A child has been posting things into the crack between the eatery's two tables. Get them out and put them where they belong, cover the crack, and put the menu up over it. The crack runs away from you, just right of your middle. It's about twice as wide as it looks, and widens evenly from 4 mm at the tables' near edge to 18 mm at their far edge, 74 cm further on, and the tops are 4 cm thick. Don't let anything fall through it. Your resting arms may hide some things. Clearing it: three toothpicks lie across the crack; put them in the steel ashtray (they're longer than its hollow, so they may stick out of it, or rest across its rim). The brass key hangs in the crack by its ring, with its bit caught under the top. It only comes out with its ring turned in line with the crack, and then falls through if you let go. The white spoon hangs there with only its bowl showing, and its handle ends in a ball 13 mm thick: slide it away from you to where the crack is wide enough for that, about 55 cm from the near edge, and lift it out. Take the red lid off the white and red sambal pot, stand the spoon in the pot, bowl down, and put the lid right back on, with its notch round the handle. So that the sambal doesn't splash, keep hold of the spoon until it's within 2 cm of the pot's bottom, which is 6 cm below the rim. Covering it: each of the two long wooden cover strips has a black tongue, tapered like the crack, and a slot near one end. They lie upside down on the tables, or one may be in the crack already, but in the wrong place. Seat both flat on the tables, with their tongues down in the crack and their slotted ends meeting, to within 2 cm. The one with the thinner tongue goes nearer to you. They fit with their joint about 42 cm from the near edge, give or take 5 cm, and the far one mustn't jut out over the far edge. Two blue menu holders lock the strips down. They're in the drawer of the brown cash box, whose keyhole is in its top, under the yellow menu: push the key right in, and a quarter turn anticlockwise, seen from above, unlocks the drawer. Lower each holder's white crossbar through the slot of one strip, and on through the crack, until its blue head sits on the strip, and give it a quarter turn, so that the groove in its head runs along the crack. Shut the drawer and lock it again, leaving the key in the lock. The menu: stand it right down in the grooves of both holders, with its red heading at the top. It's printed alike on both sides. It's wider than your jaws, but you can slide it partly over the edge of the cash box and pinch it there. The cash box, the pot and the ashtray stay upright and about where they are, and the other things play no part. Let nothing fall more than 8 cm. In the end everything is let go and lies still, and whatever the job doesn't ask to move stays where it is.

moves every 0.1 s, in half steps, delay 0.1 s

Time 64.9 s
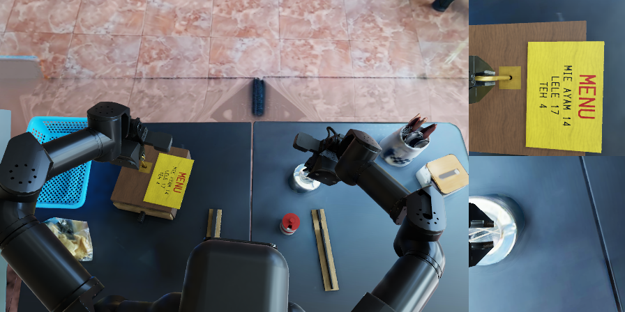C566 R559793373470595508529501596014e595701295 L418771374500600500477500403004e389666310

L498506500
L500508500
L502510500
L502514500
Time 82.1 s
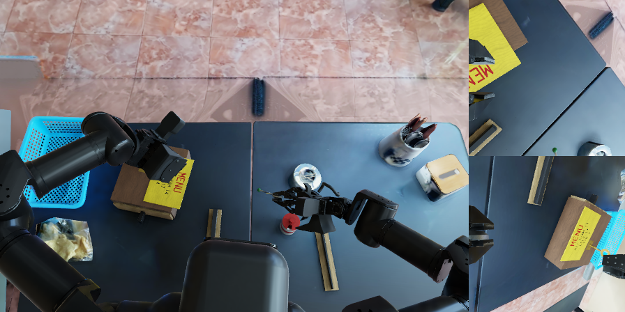C566 R528777340422553533509458590009e615701266 L455765366541589521563489423032e381678304

L552526486516528485500
L562536474515532483500
L562538472514532485500e507522505
L562536474514532485500e512522510
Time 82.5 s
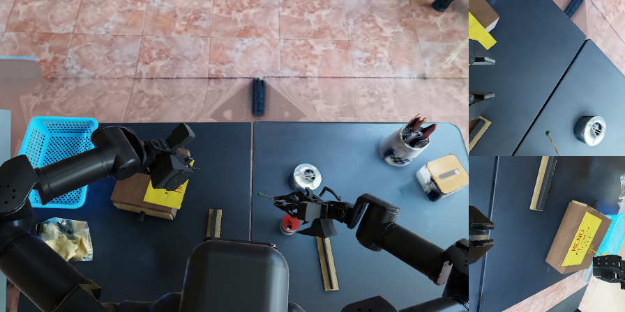C566 R528777339422553533509458590009e615702266 L466770364554581522546493411032e382682304

L563534476515534483500
L561536477515532483500
L559538479516532485500
L562538481516532485500
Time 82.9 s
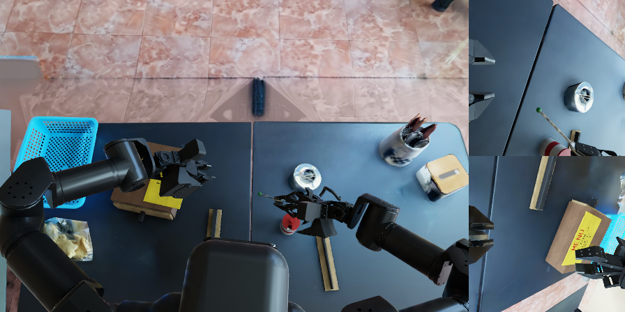C566 R528777340422553533510458590009e615702266 L479775360568572516523501403032e385688307

L560536481516532485500
L558538481514532485500
L558538483514530485500
L558538485516530485500
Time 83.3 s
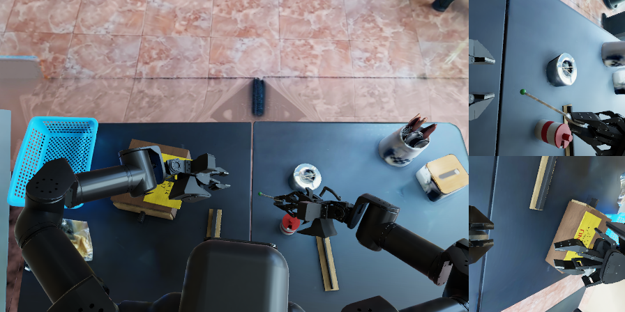C566 R528777340422553533510458590009e615702266 L492781356578562507500511401032e393696310

L554536486516530485500
L531522494510518490500
L526520497509514492500
L532518496509516492500
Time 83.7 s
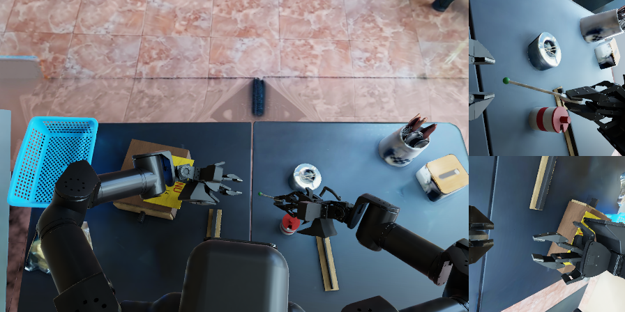C566 R528777340422553533510458590009e615702266 L501786354584555499485521403032e401704313

L535520492509516492500
L522516498507512493500
L518512499505510495500
L516510499506508497500
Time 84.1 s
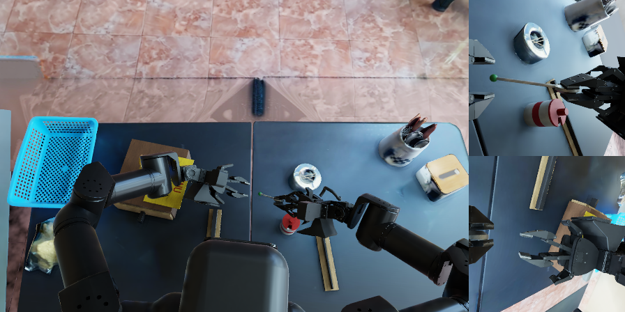C566 R528777340422553533510458590009e615702266 L507789352586550492476526407032e407709314

L514508498504506497500
L510508498502506498500
L510506498504504497500
L510506500504504497500
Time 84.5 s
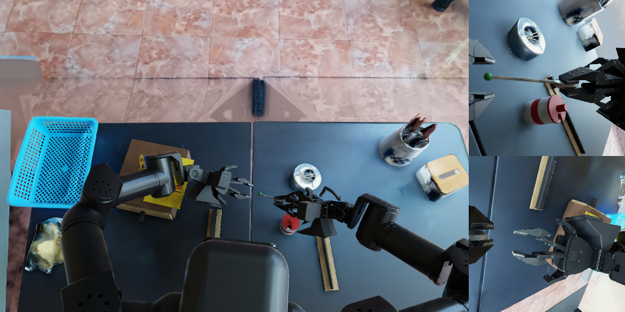C566 R528777340422553533510458590009e615702266 L509790351587549489472530409032e412712314

L510506500501504496500
L510506500502504498500
L504504501
hold
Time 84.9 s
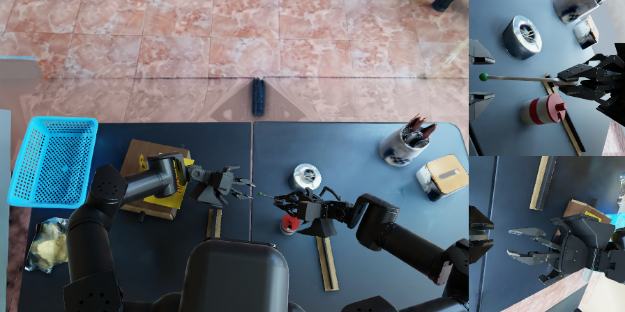C566 R528777340422553533510458590009e615702266 L511791351587548488471531409032e414714314

hold
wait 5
L508504497502500502500
L514508498505498505500
L526512495510494512500
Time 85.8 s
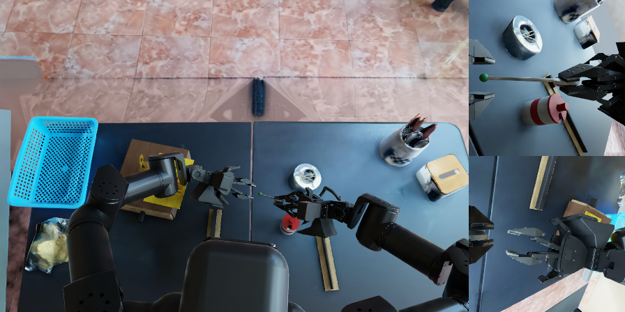C566 R528777340422553533510458590009e615702266 L512792351586549490471532410032e414713315

L533516492513492516500
L524508487508498511500
L521508490505500505500
L518512499505498505500
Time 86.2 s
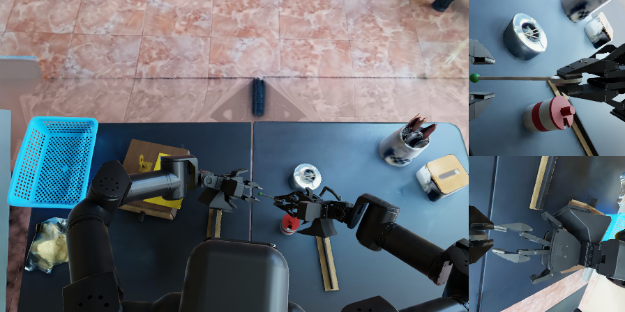C566 R528777340422553533510458590009e615702266 L517795351582557497472536411032e416711316

L519514494
L516510497503498504500
L506508501
L506508497
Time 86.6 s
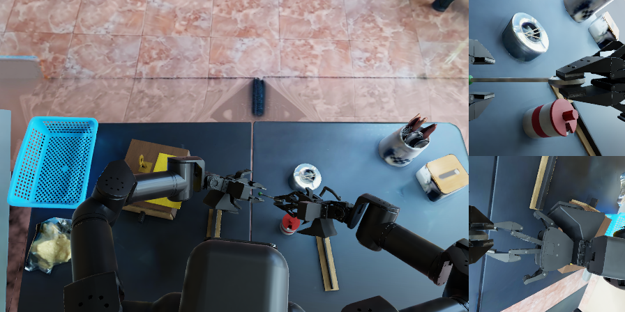C566 R528777340422553533510458590009e615702266 L520796350581558498472537411032e418711317

L510508498
L510510500
L510512500
L507508503
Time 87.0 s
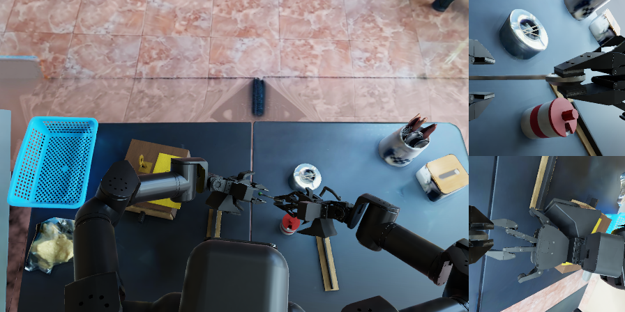C566 R528777340422553533510458590009e615702266 L522798350581559498472537411032e419712317

L502502502
hold
hold
hold
L500500502500500500468
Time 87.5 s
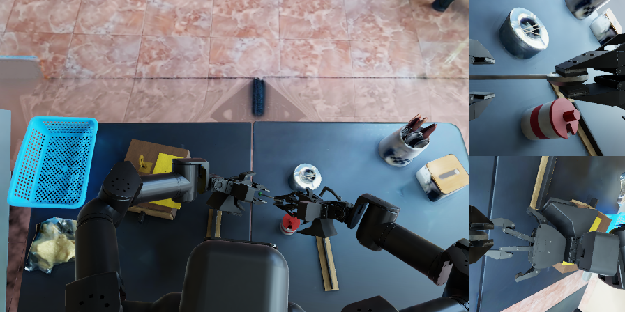C566 R528777340422553533510458590009e615702266 L522798350581559498472537411032e420712317

L500500502500500500468
L500500502500500500479
hold
hold
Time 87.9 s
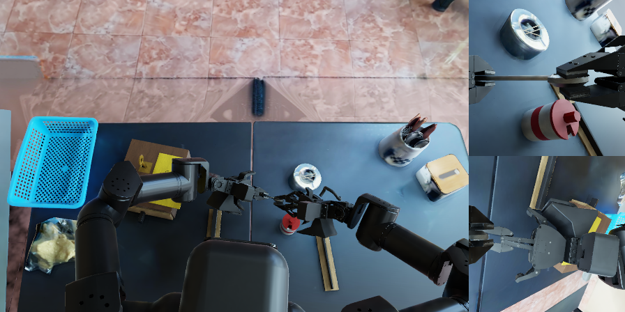C566 R528777340422553533510458590009e615702266 L522798350581559498472537411005e420712317

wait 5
R500500500500500500527
R500500500500500500527
R500500500500500500523
R500500500500500500507
hold
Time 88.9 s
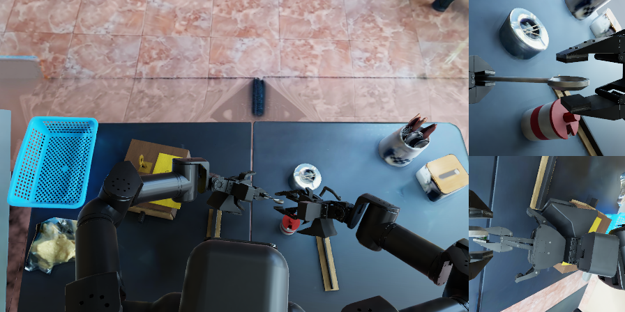C566 R528777340422553533510458590035e616701265 L522798350581559498472537411005e420712317

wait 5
R506496497
R511492494
R534478486500500498500 L498498500504502499496
R551466479 L498494500508504499496
R544470484501500496500 L498496500508502499496
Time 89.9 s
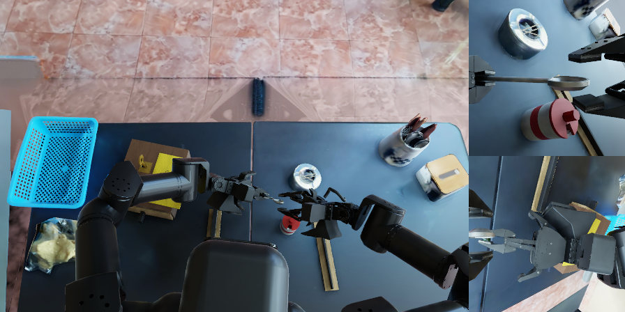C566 R534774337422554532509459591035e617698262 L522798350581558499471539413005e420712317

R526486487498496486500 L500490500516506497496
R516496485496492476500 L500486500524510496496
R510500488494490469500 L498482500531512492496
R504504489494490467500 L498480500535514492496
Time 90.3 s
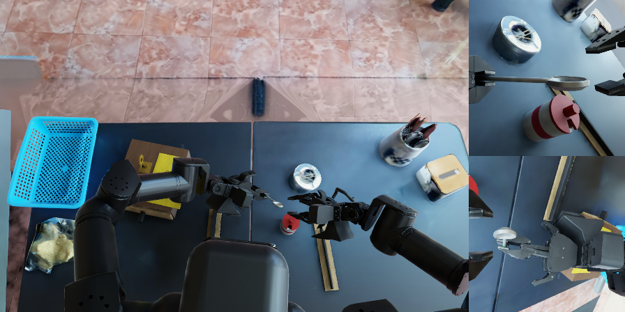C566 R539774333431567527499462593035e620694259 L523795351584555503468554422005e419710317

R499504492494488467500 L498482498533514494496
R498506490492488467500 L500478500533514494496
R495504493494488467500 L498480500535514494496
R494506491494488467500 L498480500535514494496
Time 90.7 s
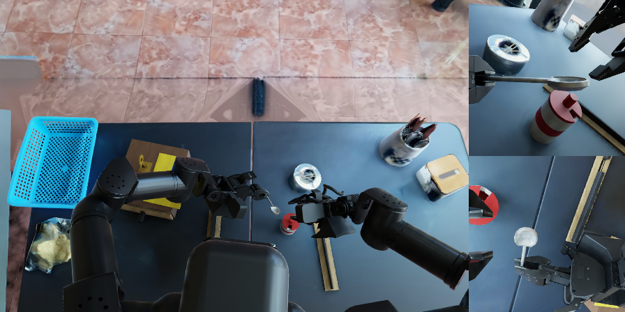C566 R540776331448584517483470594035e619693263 L523791350587549507464573442005e417708318

R494508489492488467500 L498480500535514494496
R494510489492488467500 L498480502535514494496
R494510489494488467500 L498480502535514494496
R496510489492488467500 L498480500535514494496
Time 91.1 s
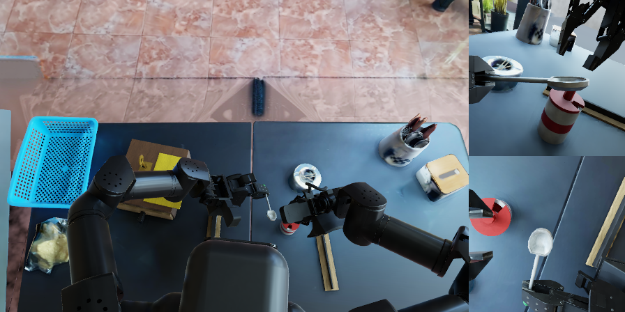C566 R541779329469595509470482594035e615694271 L523787350590542510463587467005e416705319

R496510487492488467500 L498480500535514494496
R496510491492488465500 L498480498535514494496
R496510489492488469500 L497480496535514494496
R497510492493490475500 L497482494535514494496
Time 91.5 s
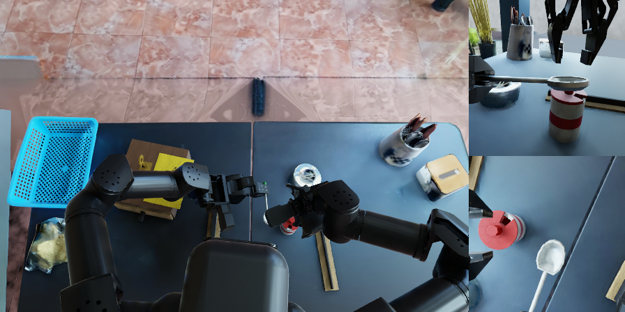C566 R541781327492600501460496592035e610695281 L523783350593535510466594494005e415703319

R499506494498494486500 L497484492535514494496
L496484491535512494496
L496482489535512492496
L496482487535514492496
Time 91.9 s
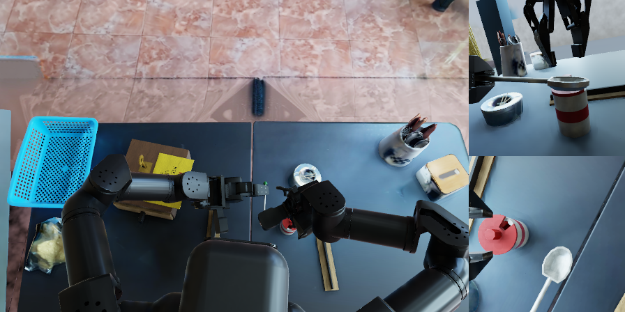C566 R541782326498600499458500591035e607696285 L522779348596527509471593522005e413702319

L494484489535514494496
L494484489535514494496
L496484489535514494496
L496484489535514494496
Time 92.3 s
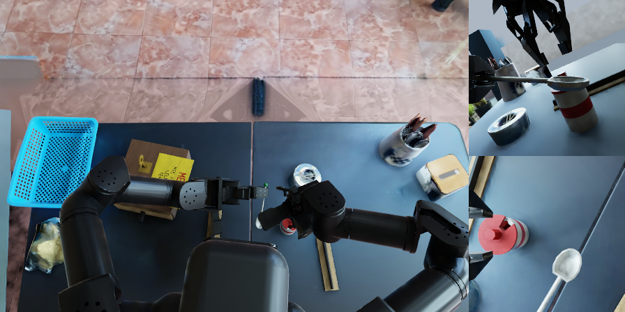C566 R541782326498600500458500591035e607696285 L522776346598521505479585548005e412702319

L494482489535514492496
L494482489535514492496
L494484489535514494496
L496486489535514494496
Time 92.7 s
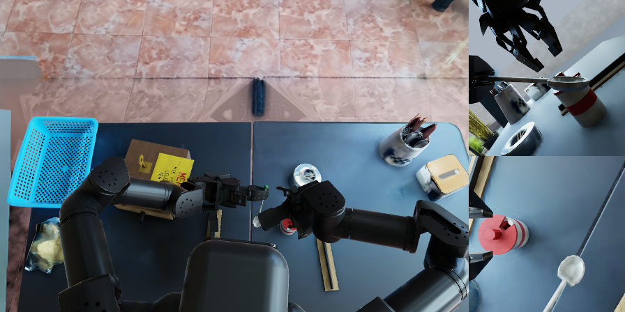C566 R541782326498600500458500591035e607696285 L521772343599515499490571570005e412702319

L496484491535514494496
L496484491535514494496
L496484491537514491496
L496484491537514491496
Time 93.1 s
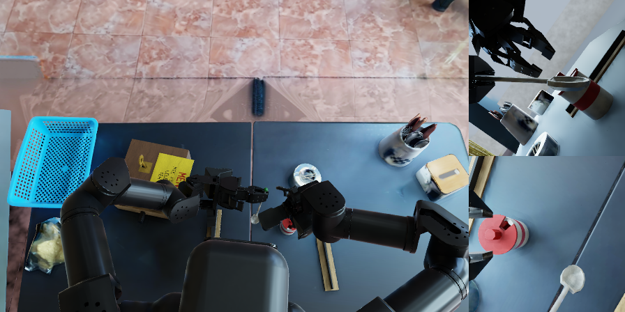C566 R541782326498600500458500591035e607696285 L520768341599510492503548588005e413702319

L496486489535514494496
L496488489535514494496
L496486491535514494496
L495486493535512494496
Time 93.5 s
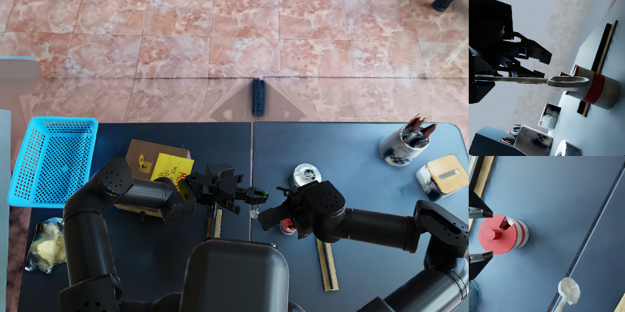C566 R541782326498600500458500591035e607696285 L520766338598508484513527595005e414703319

L497492496522508496496
L498492498518506497496
L499490494520508496496
L497490494522508496496
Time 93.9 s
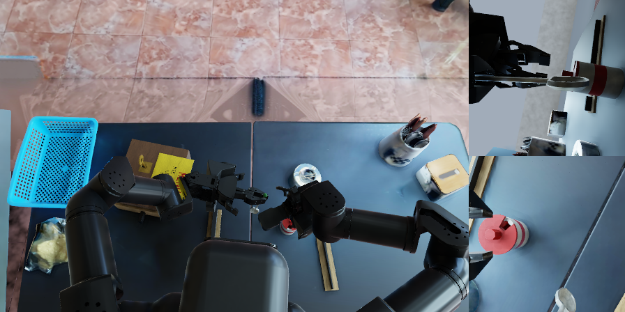C566 R541782326498600500458500591035e607696285 L519764336598508480519512597005e415703319

L498492498516506497496
L498494498516506497496
L499492496520506496496
L499490496518506497496
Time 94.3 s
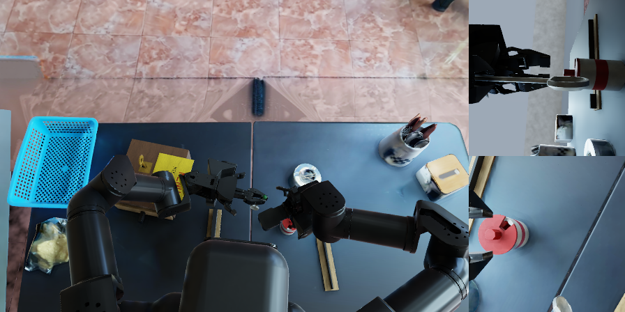C566 R541782326498600500458500591035e607696285 L519763335597509476524499597005e416702320

L500494500510504498496
hold
hold
hold
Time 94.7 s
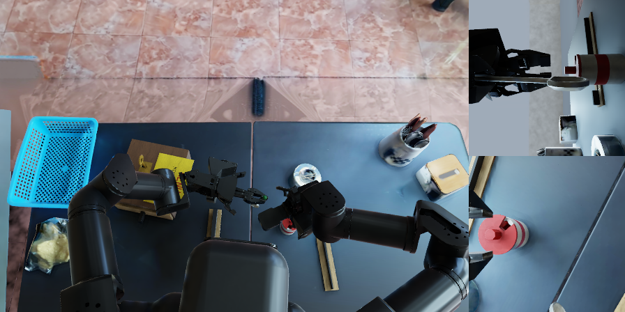C566 R541782326498600500458500591035e607696285 L519762335596509475525495597005e416702320

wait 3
R502510500500496500500
R502520500500492500500
R504530499498494498500
R502530498498496498500
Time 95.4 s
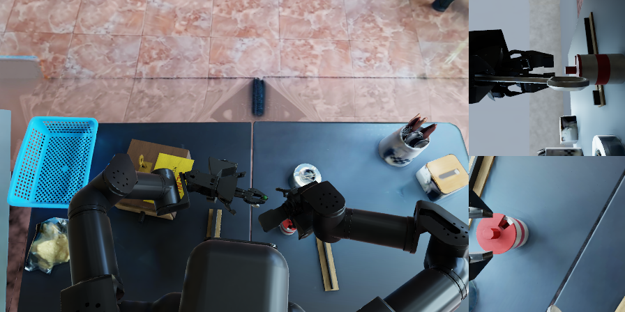C566 R541785326499600500454500589035e607696285 L519762335596509475525495597005e416702320

R500526498
R502522498500496500500
R502514498
R501512496
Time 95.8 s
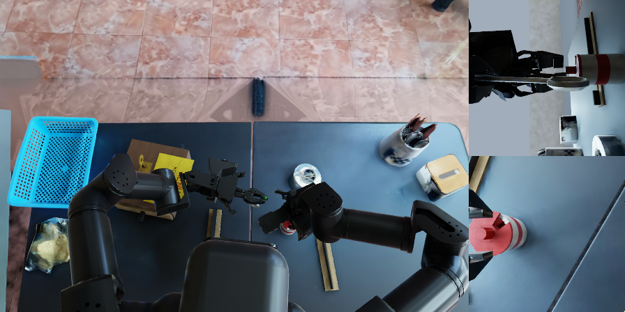C566 R541788326499600500452499588035e606698286 L519762335596509475525495597005e416702320

R500512498
R500514498
R500514498
R500514498
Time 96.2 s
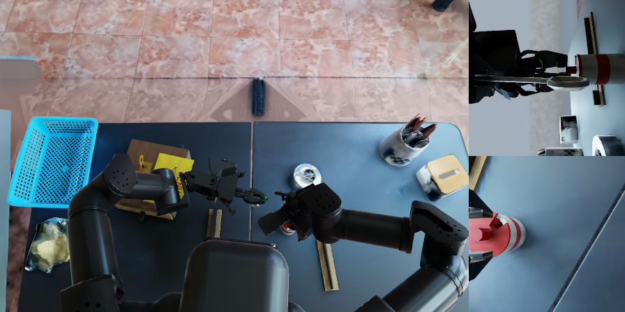C566 R541790326499600500452499588035e606698286 L519762335596509475525495597005e416702320

R500512498
R500508498
R500504498
hold
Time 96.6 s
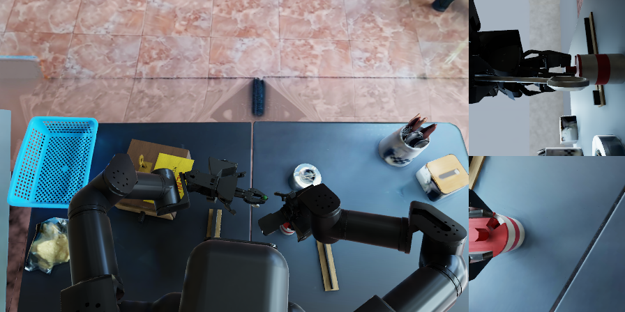C566 R541792326499600500452500588035e605699286 L519762335596509475525495597005e416702320

hold
R500502500498500500465
R500502500498500500465
R500500500500500500476
R500498500500500500487
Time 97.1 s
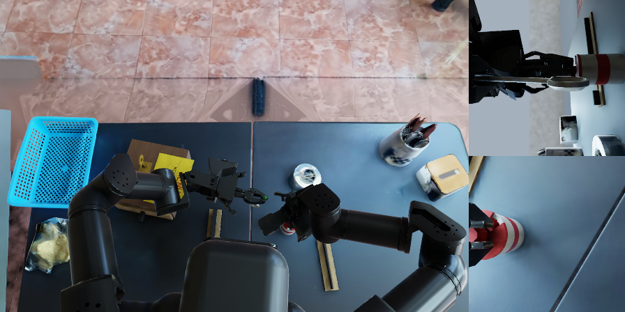C566 R541792326499600499452500588013e605699286 L519762335596509475525495597005e416702320

R500500500500500500487
R500500500500500500487
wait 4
R500494500
R500490500
R500472500
R502456500
R518464478502486500490 L502500498
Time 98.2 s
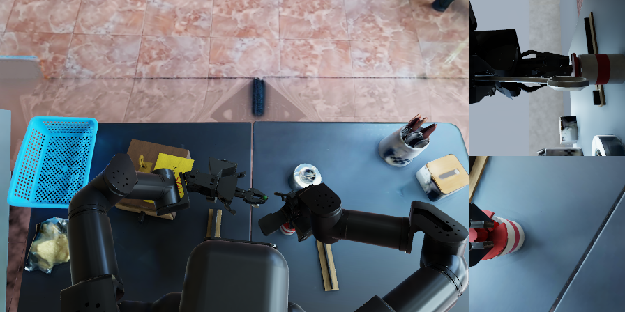C566 R541788325499600498452501588013e607697284 L519762335596509475525495597005e417702320

R535480455502474500490 L506500497
R538494450498476500490 L508500497
R536496451498476500490 L526500487
R541494448500472500490 L545500478
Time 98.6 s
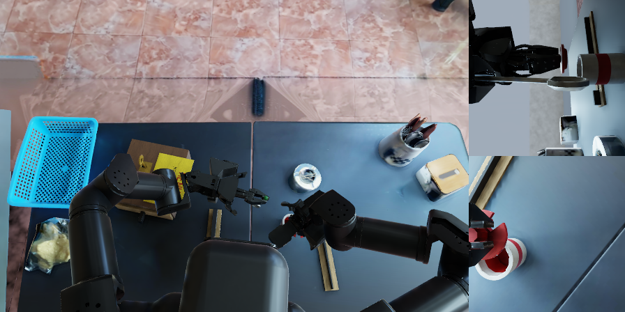C566 R547785317499600499437500578013e613692277 L521762335597509476525494597005e418702321

R538496450500476500490 L544498474
R531498460500482500490 L548498473
R524496465500482500490 L554500474
R523496469500484500490 L554498470
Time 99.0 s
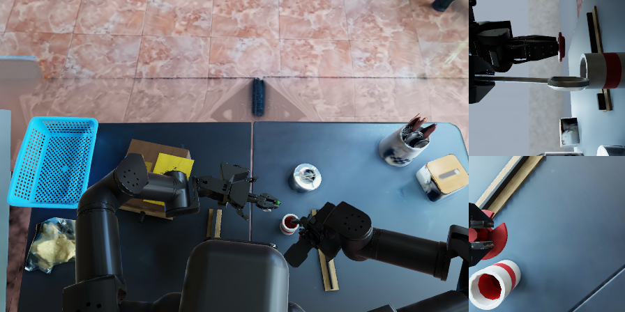C566 R554785308499600499425500566013e618689268 L531762330596509475525494597005e423702321

R518496476500488500490 L543498478
R510498488 L533500482e509516496
R502498498 L528498485e503518493
R500498500 L525496491
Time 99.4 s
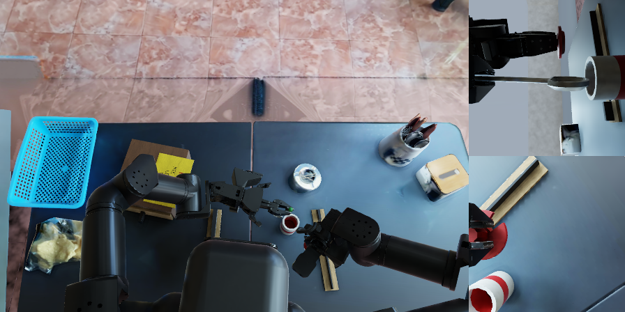C566 R556785305499600499422500562013e619688265 L539762326596510475526494596005e428704322

L519496492
L517500491
L513500494
L513500494e497514494
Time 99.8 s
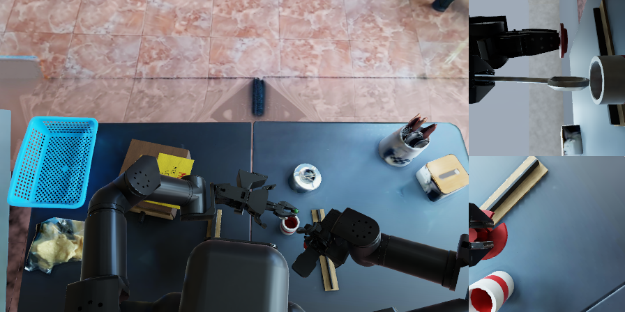C566 R556785305499600499422500562013e619688264 L542762324596509475526495597005e428705321

L511500496e493516493
L510496498
L509496494
L505498495
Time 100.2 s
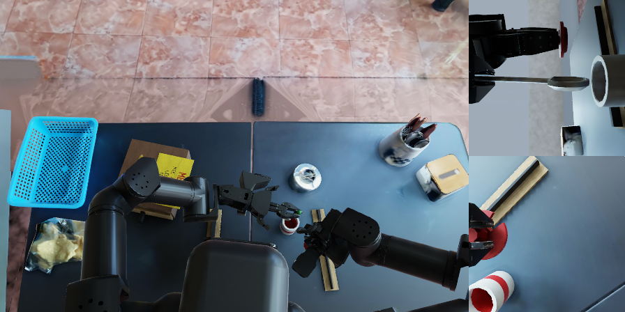C566 R556784305499600499422500562013e619688264 L544762324596509475525494597005e428706321

L503500495
hold
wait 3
L500500502497502494496
L499502504494502489496
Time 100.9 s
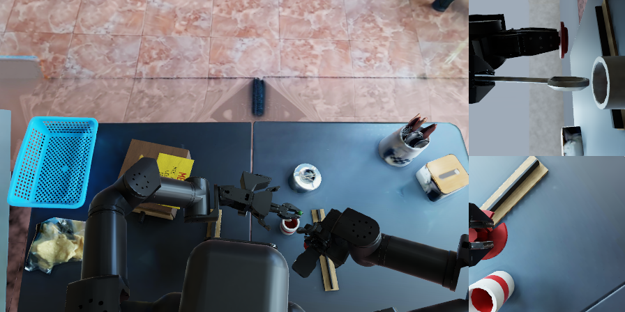C566 R556784305499600499422500562013e619688264 L544762323596508474526495596005e429709320

L499510508492500487496
L500514510490502488496
L499510508492502491496
L499510508e497530482
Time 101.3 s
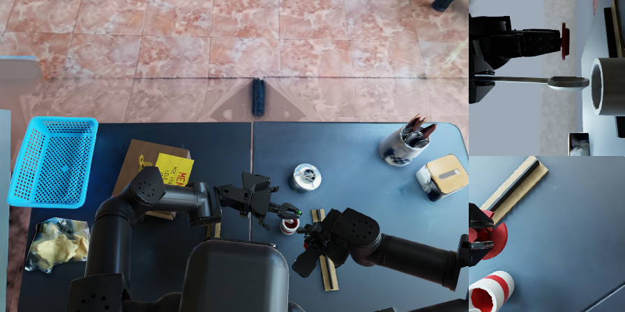C566 R556784305499600499422500562013e619688264 L544764324596498472528499596005e431715317

L499510504e495524485
L499510506
L497512505
L498514502
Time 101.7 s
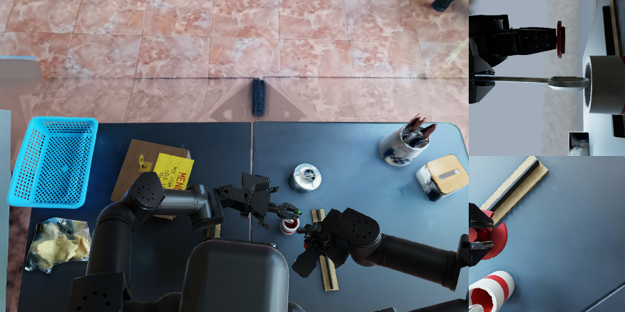C566 R556784305499600499422500562013e619688264 L544766325596498473527499596005e431719314

L500512500
L500512502
L500514502
L498512502e498518486
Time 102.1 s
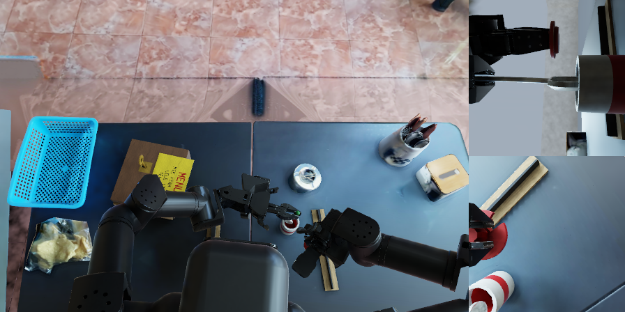C566 R556784305499600499422500562013e619688264 L544768325596498472528499596005e432721313

L498512500502498502496e496516489
L499512504504498501496
L498514502
L500514498504500501496
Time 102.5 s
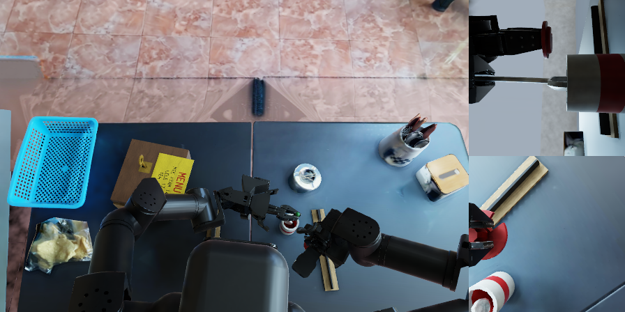C566 R556784305499600499422500562013e619688264 L544771325596499473527497596005e432724311

L501514496507500503496
L502510498507498503496
L501512496507500503496
L501512496507500503496
